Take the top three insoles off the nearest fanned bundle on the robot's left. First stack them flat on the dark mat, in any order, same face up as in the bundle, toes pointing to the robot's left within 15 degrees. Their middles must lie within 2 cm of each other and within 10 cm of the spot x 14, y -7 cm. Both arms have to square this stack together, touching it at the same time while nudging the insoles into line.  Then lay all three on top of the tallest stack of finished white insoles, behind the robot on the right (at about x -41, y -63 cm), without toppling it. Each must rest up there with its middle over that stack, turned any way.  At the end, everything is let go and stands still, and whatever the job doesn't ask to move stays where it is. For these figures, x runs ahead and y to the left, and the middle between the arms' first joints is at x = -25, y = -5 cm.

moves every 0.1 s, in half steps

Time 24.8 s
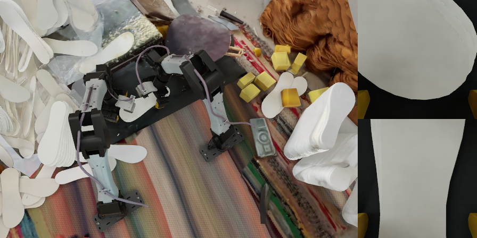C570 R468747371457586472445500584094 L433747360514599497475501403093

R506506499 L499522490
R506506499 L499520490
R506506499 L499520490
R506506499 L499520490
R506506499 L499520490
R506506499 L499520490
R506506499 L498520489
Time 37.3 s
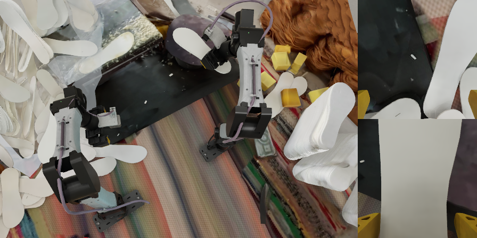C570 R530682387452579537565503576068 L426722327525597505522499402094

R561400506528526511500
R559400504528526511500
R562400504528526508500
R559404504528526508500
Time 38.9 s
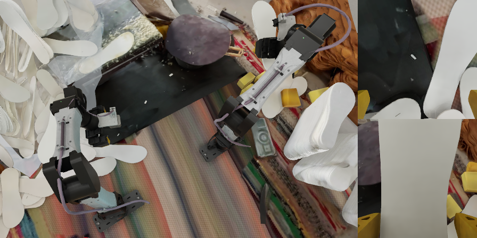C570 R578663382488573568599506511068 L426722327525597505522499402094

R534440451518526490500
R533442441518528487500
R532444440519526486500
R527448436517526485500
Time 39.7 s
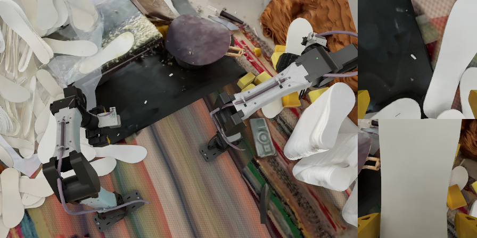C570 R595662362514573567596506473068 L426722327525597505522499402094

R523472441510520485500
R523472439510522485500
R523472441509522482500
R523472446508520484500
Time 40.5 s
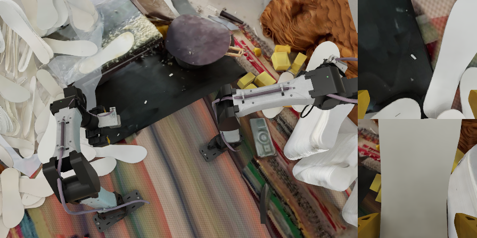C570 R606664345531574559585506448068 L426722327525597505522499402094

R507470481506506483500
R507470485506504483500
R508470488506504483500
R506470490506502483500
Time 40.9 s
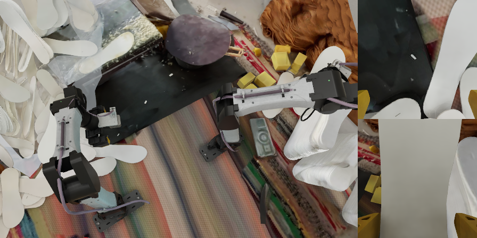C570 R608664342534574558582505444068 L426722327525597505522499402094

R506472490506502483500
R506472490506502483500
R504470493505500482500
R500468500504498483500
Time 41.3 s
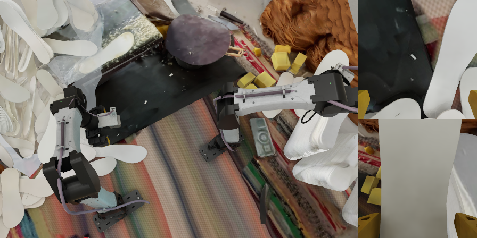C570 R609665340536574556580505441068 L426722327525597505522499402094

R498468503505496482500
R498468503505496482500
R497466505505496482500
R495468504504496483500
R495468504505496482500
R495468504505496482500
R495468504504496483500
R495466504505496482500
R495466504505496482500
R495466504505496482500
R495466504505496482500
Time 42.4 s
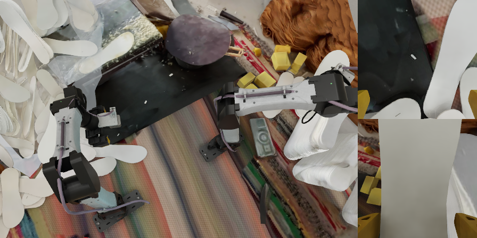C570 R610665340537574556580505441068 L426722327525597505522499402094

R495466504505496482500
R492468505505496484500
R491472506505496489500
R495480504503498492500
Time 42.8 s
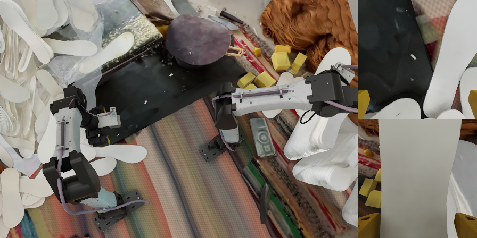C570 R609663340539572558581503442068 L426722327525597505522499402094

R498484503502498494500
R499484502502498494500
R499484502502500494500
R499484502502500494500
R499484502502500494500
R499484502502500494500
R499484502502500494500
R499484502502500494500
R499484502
R497486501
R499490502
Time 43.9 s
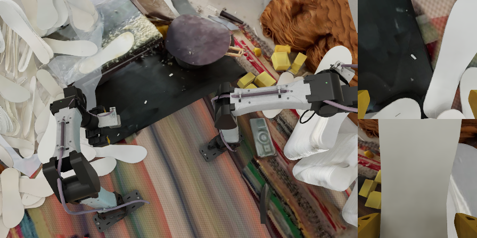C570 R609662340540571558581501442068 L426722327525597505522499402094

R500494500
R500494500
R500496500
R500496500
R500496500
R500496500
R500496500
R500496500
R500496500
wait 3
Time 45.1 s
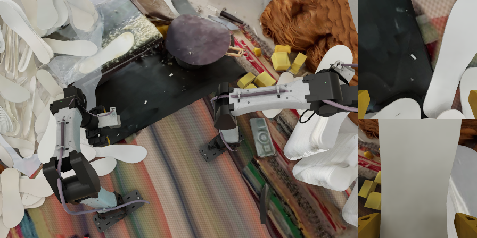C570 R609661340541570558582500442068 L426722327525597505522499402094

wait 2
R522512483499498502500
R545522467495498504500
R560536458494496506500
R562548454492494509500
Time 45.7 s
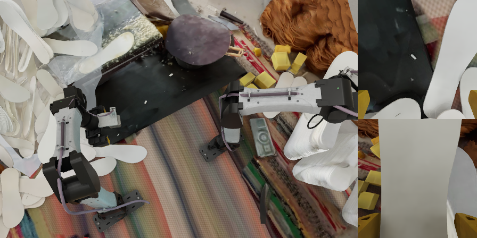C570 R616663335542571556580500440068 L426722327525597505522499402094

R561546453492492509500
R557542456491490506500
R554550461490490508500
R543556466486490510500
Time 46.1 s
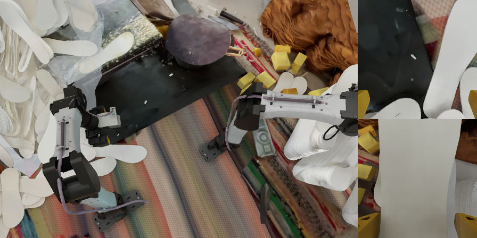C570 R626669327539574555582500442068 L426722327525597505522499402094

R534552472486490510500
R518554479482492513500
R507554485479492515500
R501554491479494515500
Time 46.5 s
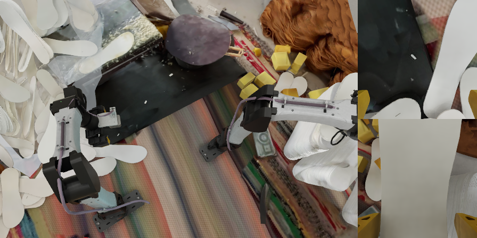C570 R630674324535579550583498444068 L426722327525597505522499402094

R500554493480494516500
R497552498485494516500
R498552499486494517500
R497554501490494515500
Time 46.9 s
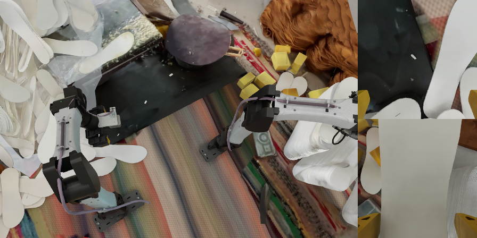C570 R630677323533583545583497445068 L426722327525597505522499402094

R496554502493496515500
R495554504494496513500
R492548505496496514500
R490540505497496512500
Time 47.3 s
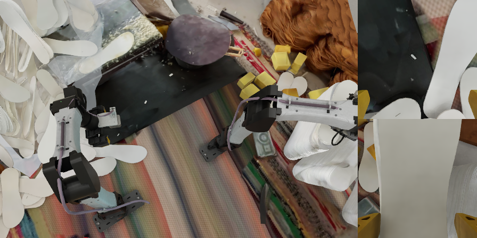C570 R631681323532584544584497445068 L426722327525597505522499402094

R491532506498496511500
R492530505496496509500
R492528505496496509500
R492528505496496509500
R491528506496496509500
R491528506496496509500
R491528506496496509500
R491528506496496509500
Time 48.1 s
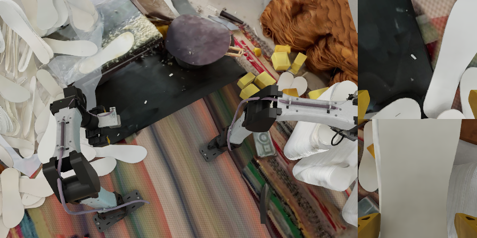C570 R631681323531585544584498445068 L426722327525597505522499402094

R491528506498496511500
R493522503497496508500
R497514501
R497514501
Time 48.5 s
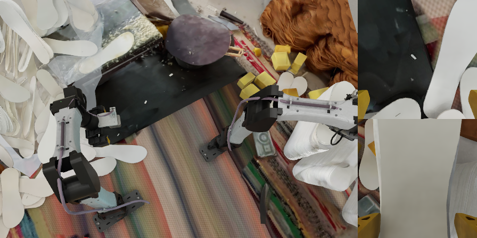C570 R630683323529585543584498446068 L426722327525597505522499402094

R497514501
R496514502
R496514502
R496514502
R496514502
R496514502
R499510502
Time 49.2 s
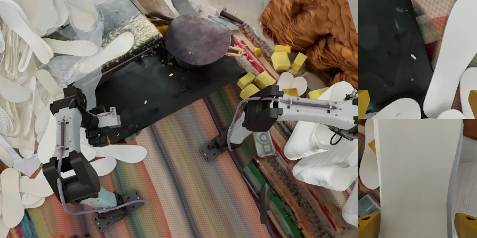C570 R630683324528586543585499447068 L426722327525597505522499402094

R499508502
R500506500
R500506500
R500506500
R500506500
R500506500
R498506499
R498504499
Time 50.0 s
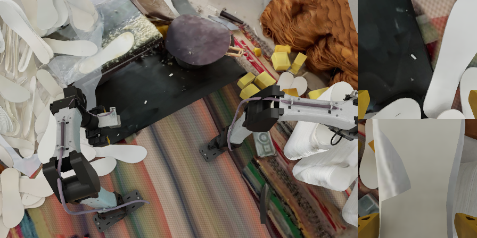C570 R630684324528586543585499447068 L426722327525597505522499402094

hold
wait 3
R498502499502502501526
R498502499502502501526
R498502499502502501515
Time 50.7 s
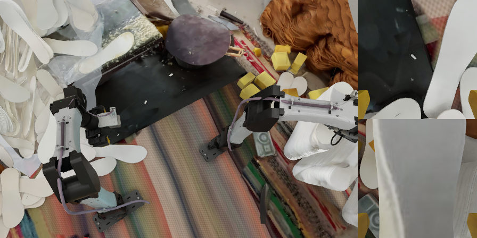C570 R630684324527586543585500447093 L426722327525597505522499402094

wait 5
R492482502499500494500
R483462504497500486500
R472440506497500479500
R463420505495500471500
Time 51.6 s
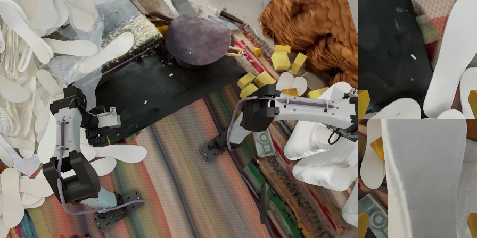C570 R628681324531585543585496447093 L426722327525597505522499402094

R468418498505510474500
R473426490515518484500
R481434485524524492500
R486430484529528492500
